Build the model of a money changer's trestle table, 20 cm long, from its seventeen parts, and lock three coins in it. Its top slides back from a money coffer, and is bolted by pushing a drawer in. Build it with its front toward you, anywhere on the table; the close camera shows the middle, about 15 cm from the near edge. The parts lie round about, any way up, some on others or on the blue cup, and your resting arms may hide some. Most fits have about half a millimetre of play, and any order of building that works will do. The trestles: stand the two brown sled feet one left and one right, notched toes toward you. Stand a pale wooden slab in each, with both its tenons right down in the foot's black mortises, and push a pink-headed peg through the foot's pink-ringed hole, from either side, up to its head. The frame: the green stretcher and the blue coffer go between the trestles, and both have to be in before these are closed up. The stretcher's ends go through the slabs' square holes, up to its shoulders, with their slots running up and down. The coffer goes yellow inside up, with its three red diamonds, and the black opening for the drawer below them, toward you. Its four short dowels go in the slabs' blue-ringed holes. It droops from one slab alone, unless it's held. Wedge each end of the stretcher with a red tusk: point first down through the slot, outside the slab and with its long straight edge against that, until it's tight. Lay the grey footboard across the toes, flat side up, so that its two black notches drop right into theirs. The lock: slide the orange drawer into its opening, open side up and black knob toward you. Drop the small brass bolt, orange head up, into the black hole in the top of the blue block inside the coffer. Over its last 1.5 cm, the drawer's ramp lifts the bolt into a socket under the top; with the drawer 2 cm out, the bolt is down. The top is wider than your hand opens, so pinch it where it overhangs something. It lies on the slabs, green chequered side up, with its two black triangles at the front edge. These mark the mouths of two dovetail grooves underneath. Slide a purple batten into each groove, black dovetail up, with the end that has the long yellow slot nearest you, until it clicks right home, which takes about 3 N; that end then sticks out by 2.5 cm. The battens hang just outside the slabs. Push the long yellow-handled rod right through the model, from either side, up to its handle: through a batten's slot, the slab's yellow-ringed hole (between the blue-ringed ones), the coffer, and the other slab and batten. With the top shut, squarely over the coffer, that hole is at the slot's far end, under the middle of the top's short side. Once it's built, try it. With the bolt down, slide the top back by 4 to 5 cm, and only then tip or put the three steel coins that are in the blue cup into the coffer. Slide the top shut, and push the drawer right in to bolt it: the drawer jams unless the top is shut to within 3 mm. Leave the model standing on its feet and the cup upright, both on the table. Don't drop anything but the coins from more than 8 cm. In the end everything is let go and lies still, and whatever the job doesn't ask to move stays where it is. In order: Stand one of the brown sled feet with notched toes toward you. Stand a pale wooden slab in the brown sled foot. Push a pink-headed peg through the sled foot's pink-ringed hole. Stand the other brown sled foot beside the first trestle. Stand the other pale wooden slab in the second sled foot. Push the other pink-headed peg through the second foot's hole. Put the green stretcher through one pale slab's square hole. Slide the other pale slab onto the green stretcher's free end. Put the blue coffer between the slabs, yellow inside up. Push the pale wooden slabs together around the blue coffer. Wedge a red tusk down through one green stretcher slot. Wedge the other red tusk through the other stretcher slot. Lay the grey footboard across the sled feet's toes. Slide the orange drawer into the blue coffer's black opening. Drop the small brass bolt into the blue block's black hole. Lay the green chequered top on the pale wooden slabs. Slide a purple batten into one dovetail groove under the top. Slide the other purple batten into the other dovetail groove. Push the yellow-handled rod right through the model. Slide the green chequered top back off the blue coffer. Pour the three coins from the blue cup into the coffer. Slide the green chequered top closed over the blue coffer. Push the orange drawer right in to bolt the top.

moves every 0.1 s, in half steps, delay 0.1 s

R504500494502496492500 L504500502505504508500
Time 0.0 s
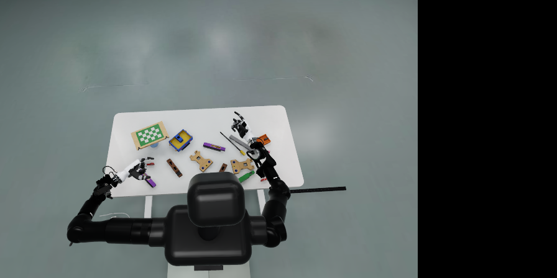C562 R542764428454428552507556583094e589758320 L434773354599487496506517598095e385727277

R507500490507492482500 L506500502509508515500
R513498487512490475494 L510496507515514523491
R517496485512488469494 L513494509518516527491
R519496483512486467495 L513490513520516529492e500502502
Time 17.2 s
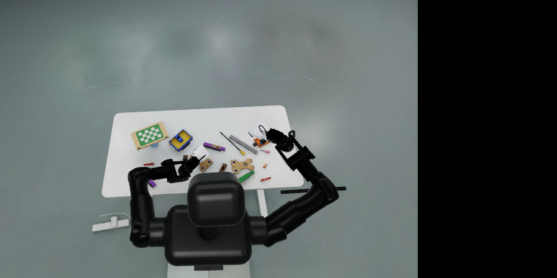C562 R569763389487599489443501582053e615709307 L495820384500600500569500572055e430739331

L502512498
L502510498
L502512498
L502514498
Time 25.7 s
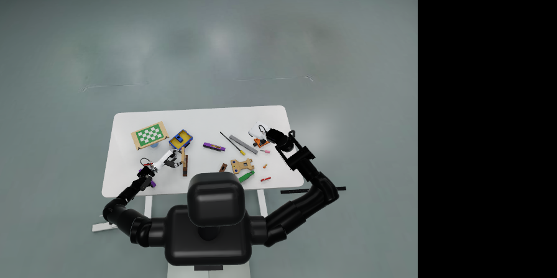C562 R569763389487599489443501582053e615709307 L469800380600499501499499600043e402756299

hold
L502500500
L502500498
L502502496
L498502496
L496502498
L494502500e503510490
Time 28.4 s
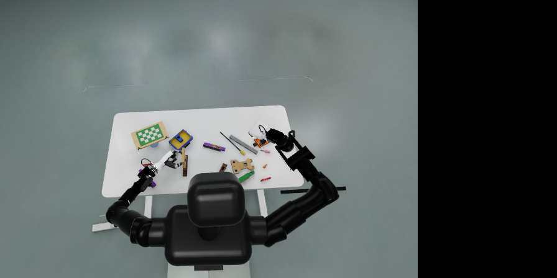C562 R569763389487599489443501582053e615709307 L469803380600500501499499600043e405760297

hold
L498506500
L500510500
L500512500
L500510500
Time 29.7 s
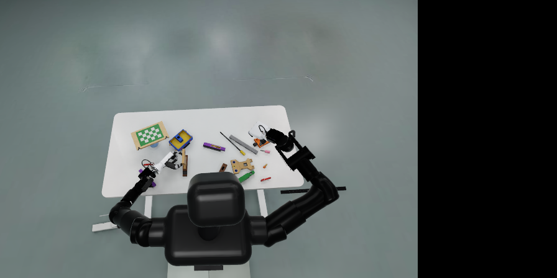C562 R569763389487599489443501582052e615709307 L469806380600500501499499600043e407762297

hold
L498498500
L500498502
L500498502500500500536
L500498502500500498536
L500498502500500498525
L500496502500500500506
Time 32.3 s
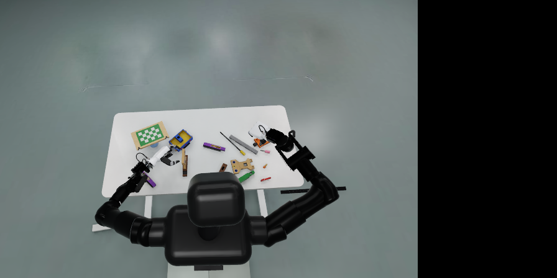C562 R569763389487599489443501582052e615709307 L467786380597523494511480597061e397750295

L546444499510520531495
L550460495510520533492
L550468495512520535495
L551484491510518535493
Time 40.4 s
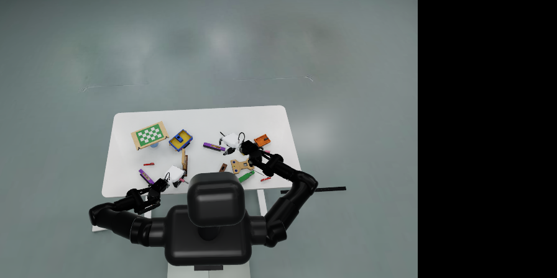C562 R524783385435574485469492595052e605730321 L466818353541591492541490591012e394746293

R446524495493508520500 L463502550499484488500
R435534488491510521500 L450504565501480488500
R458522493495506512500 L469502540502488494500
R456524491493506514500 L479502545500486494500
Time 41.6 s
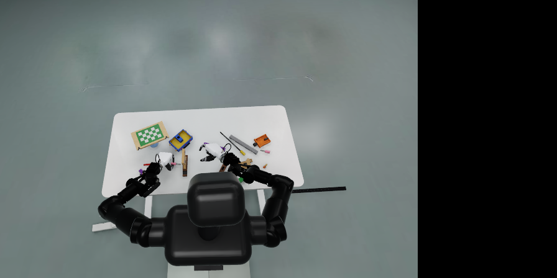C562 R492798382410542494491496600052e588752324 L454823381552586500505497600012e401752301

R448524491493506516500 L511502523496492502500
R458518493495506514500 L509500521498492502500
R472512494497504510500 L507498514
R478512495498502508500 L503496508
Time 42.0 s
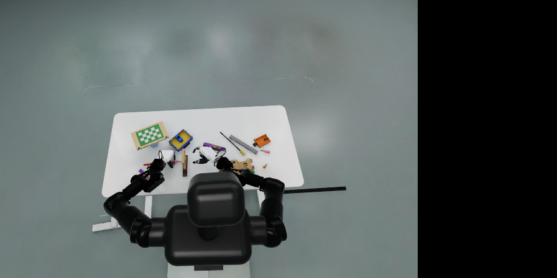C562 R484801381406533496495499600052e581758324 L456824384550586500500500600012e404753305

R478510497498502506500 L500496504
R480510497496504506500 L500496504
R484506497498504506500 L500496504
R488506499e488500503 L500496504e504510494
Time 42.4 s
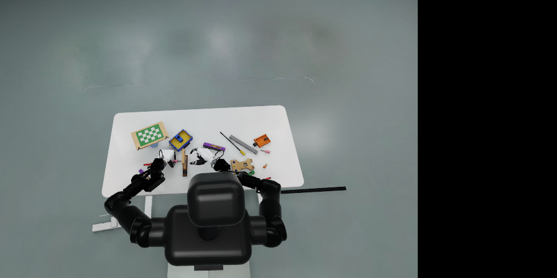C562 R481803381404529498498500600052e578760323 L456824385550586500500500600012e405754305

R488506499498502504500e488498505 L500496504e504510494
R486506499 L502504498
R486506497500500504500
R490504497
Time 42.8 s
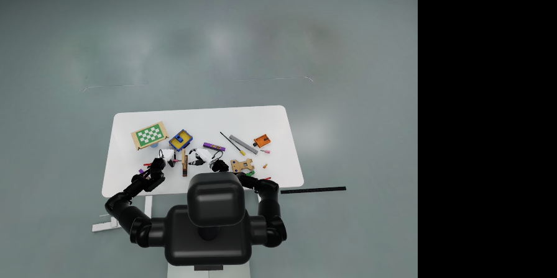C562 R478804381404527498498500600052e576761323 L456823385551586500500500600012e405755305

R496504498
hold
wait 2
R490502497498502502500
R482502495
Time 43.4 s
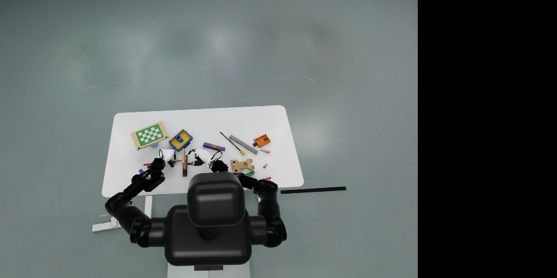C562 R477804381404526499499501600052e574762323 L456823385551586500500500600012e405755305

R478502497
R482504499
R486504499
R486502499
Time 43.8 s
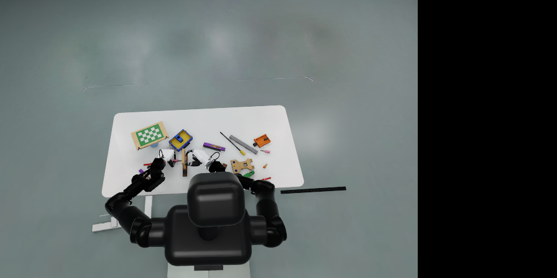C562 R474805380403526499499502600052e571763323 L456823385551586501500500600012e405755305

R486502501
R484502501
R490502501
R494500500500500500460
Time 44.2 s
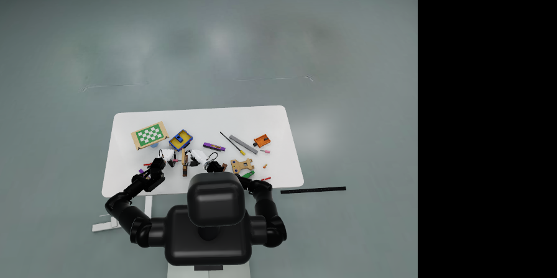C562 R471806380403526499499502600052e569763323 L456823385551586501500499600012e405755305

R498500500500500500460
R500500500500500500462
R500500500500500500462
R500500500500500500462
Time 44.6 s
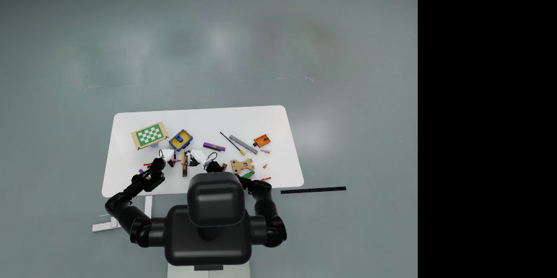C562 R471806380403526499500502600042e569763323 L456823385551586501500499600012e405755305

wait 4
L500500500498496498500
L500502500498492496500
L502502498500494496500
L502502496
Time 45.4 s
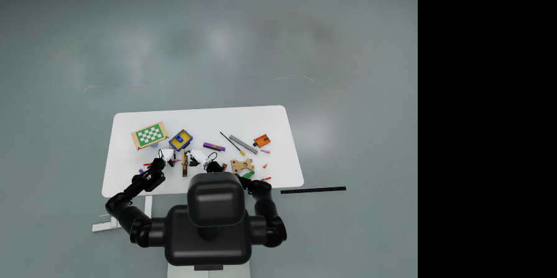C562 R471806380403526499500502600042e569763323 L456823385552585502496500600012e405755304

hold
hold
hold
L502498498
L502500498
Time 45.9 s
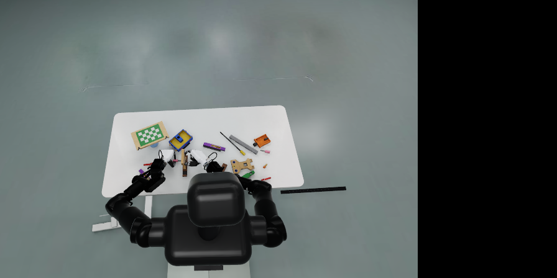C562 R471806380403526499500502600042e569763323 L456823385553585502496500600012e405756304

L502500498
L502502500
L504502500
L504502502
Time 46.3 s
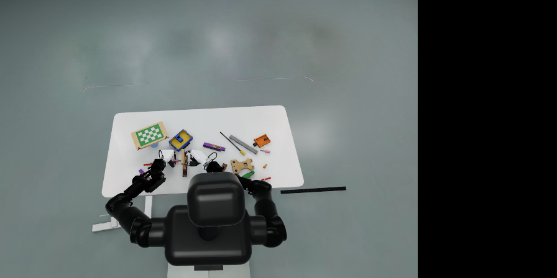C562 R471806380403526499500502600042e569763323 L457823385553585502496500600012e405756304

L504500502
L504498502
hold
L504500500
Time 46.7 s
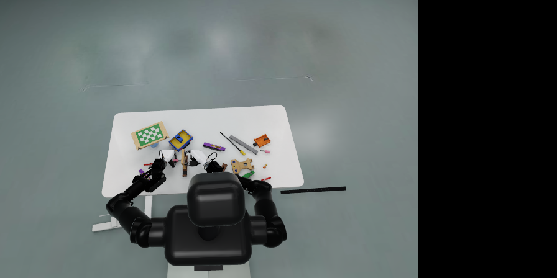C562 R471806380403526499500502600042e569763323 L457823385553585503496500600012e406756304

L504500498
L508500498
L510500499
L510500499e508510497
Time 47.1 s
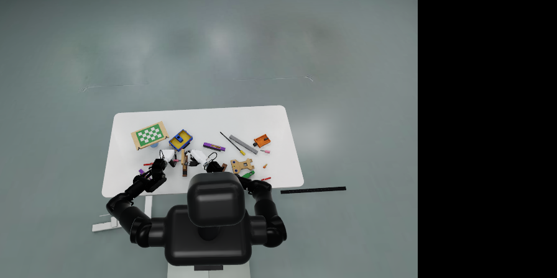C562 R471806380403526499500502600042e569763323 L458823385553585503495500600012e406756304

L508500500e506510496
L506502496
L504500498
hold
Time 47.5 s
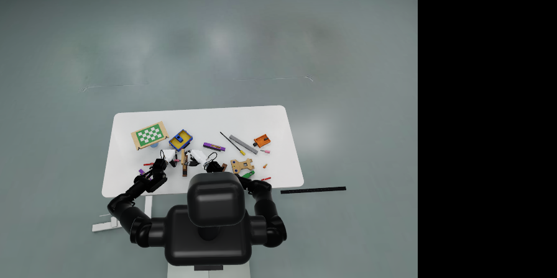C562 R471806380403526499500502600042e569763323 L458823385553585503496499600012e407758304

hold
L506500498
L508500498
L514500499
L516500499
L514500499
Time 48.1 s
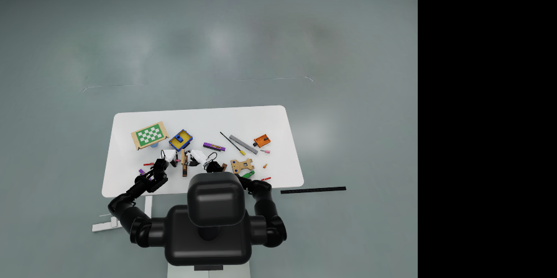C562 R471806380403526499499502600042e569763323 L460823385553585503495500600012e407758304

L512500499
L512500501
L512500501
L512500499
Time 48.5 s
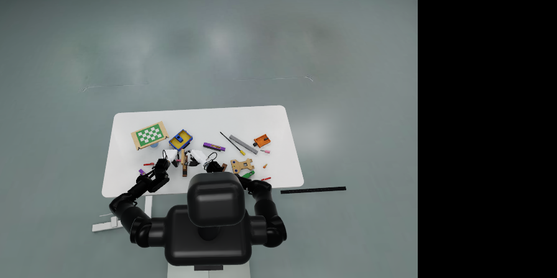C562 R471806380403526499499502600042e569763323 L462823385553585503496500600012e408759305

L510500499
L508500498e508512497
L504500500e506510494
L504502496
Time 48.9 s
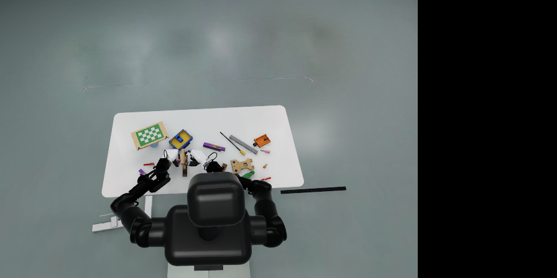C562 R471806380403526499500502600042e569763323 L463823385553585503496499600012e409760305

hold
L504502498
L508500498
L510500499
L512500499
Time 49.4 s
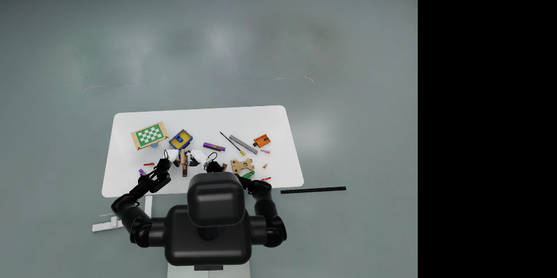C562 R471806380403526499500502600042e569763323 L464823385553585503495499600012e410760304

L510500499
L506500498
hold
hold
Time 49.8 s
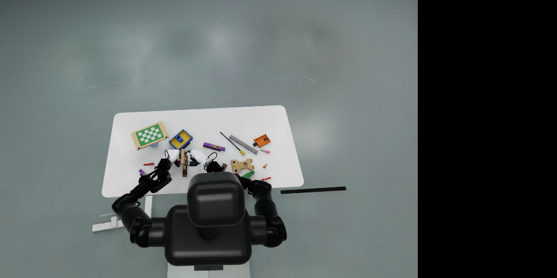C562 R471806380403526499500502600042e569763323 L465823385552585503496499600011e410761305

hold
L502500500
L500500500
L500500500500500500529
L500500500500500500529
L498500500500500500516
hold
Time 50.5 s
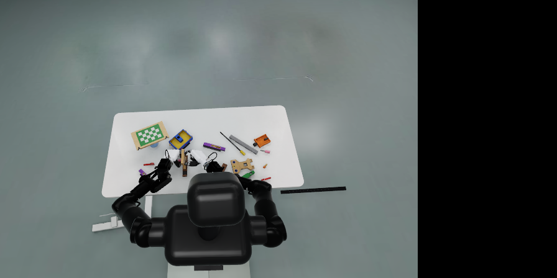C562 R471806380403526499500502600042e569763323 L465823385553585502496499600029e410761305

L496502500
L496502500
L496502502
R500500500500500500535 L496502502
R500500500500500500535 L496502502
R500500500500500500526 L496502500
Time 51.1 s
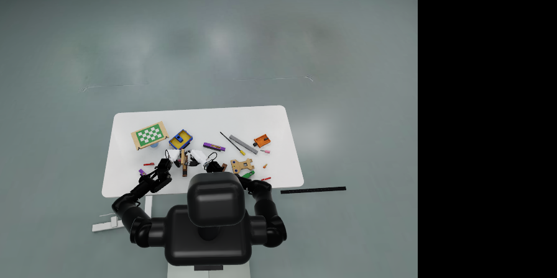C562 R471806380403526499500502600062e569763323 L465823385553585502496499600030e410761305

R500500500500500500507 L496502502
L496500500
L496500500
hold
L496502502
L496502502
L496502500
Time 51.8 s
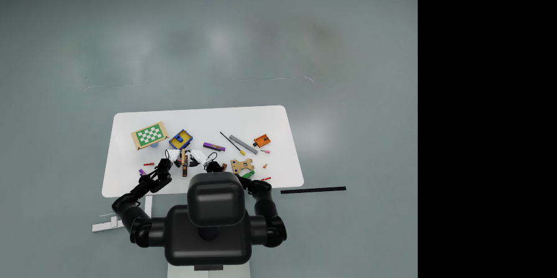C562 R471806380403526499500502600066e569763323 L465823385553585502496500600030e410760305

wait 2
R504502500 L494488498
R510506501 L492478496
R526514500 L486462497
R536522498 L482450499
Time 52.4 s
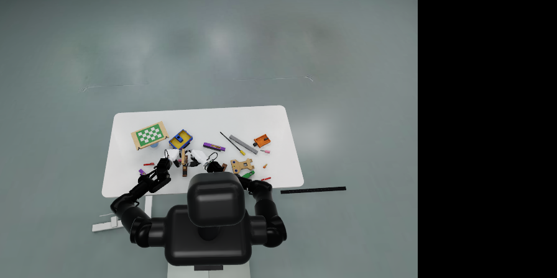C562 R473807380403525499499502600066e571763323 L464819384553585502496500600030e409759304

R544520499504494492500 L486466503
R546514499507490486500 L492486503
R546502501511486481496
R544496499516482475500 Le506512492
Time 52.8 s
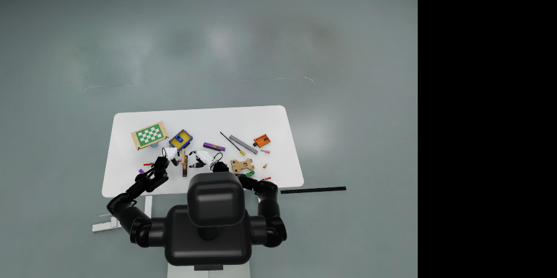C562 R481810379406534494493498600066e577761323 L462815384553585502496499600030e407758304

R544492499518480473500 Le507514490
R544492501518478473500 L504506494
R544494501518480473500 L502504498
R544494501518480473500
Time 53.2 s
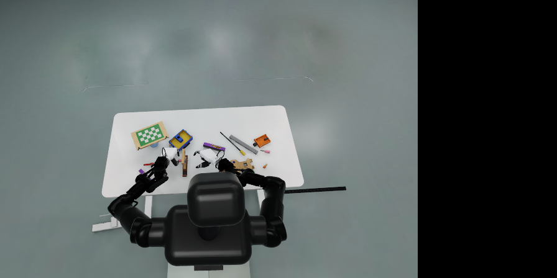C562 R490809379416552485476488596066e584753326 L462815384552585502496500600030e407759303

R544496499516480473494
R544494501516480473494
R542496499518480475494
R542498499518478475500 Le508514493
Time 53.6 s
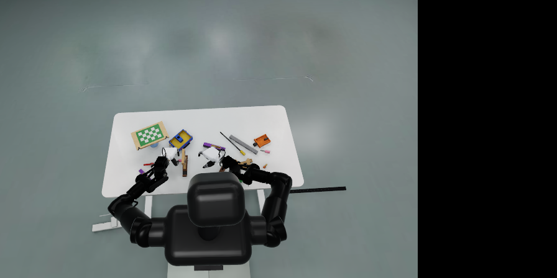C562 R498808378430569481459483590061e589745328 L462815385553585503496499600030e408759302

R544502497516478473500 Le509516491
R542502499516480473500 L504506492
R542504499518480473494 L502504496
R542504499518480473494
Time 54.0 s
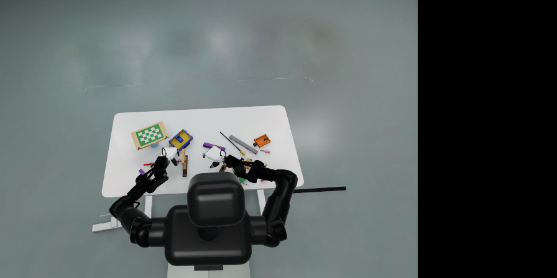C562 R507809377448583481442483580055e592738328 L462815385553585503496499600030e408761302

R542506499516480475495
R540508498516480475500
R542512497516480473500 Le508512493
R542512497516480473500 Le511516491
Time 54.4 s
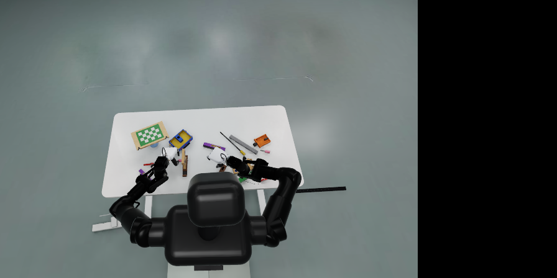C562 R515811376468593485428486568050e594733329 L462814385552585503496499600030e409761301

R542512497516480473500 L504506494
R538512498515480477500 L502504496
R524506499509488485500
R520506499507492488500
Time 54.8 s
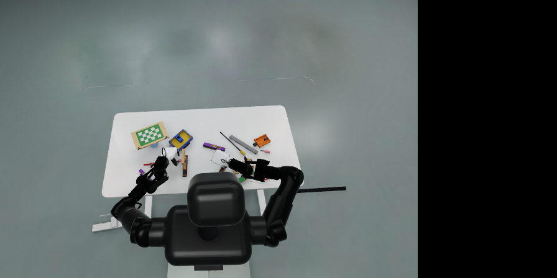C562 R522814376485598491419493558050e594729329 L462815385553585503496499600030e410763300

R520506497509490487500
R520508497509490487500 Le511514491
R516504501507492490500 Le513516491
R512502501504496494500 L508506493
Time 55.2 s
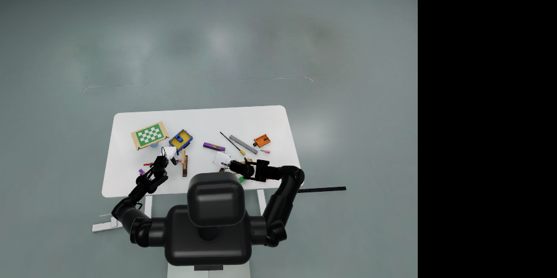C562 R526815375494600496414497551050e594728329 L462814385552585503496499600030e411764300

R510502501504496494500 L504502496
R510504499504494492500
R512504501504494492500
R512504499504494492500 Le510512493
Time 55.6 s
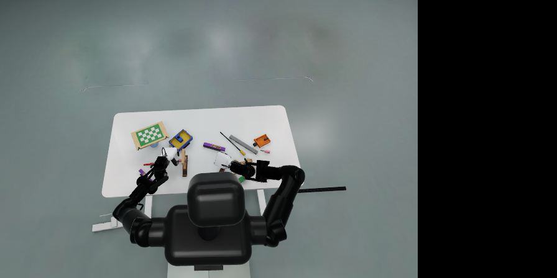C562 R528816375498600499412499548050e595727329 L462815385552585502496500600030e412765299

R510502499502496494500 Le515516491
R504500500 L508504495
L506504496
hold
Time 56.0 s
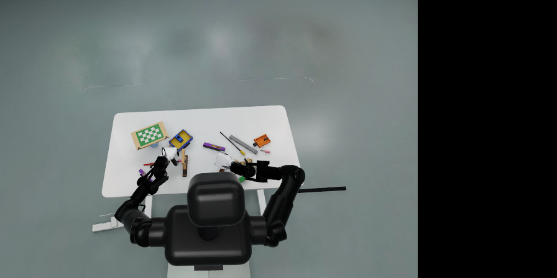C562 R529816375501600499411501547050e594727329 L462815385552585502496500600030e413767298

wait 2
R502506500
R502510500
R500516500
R500518500
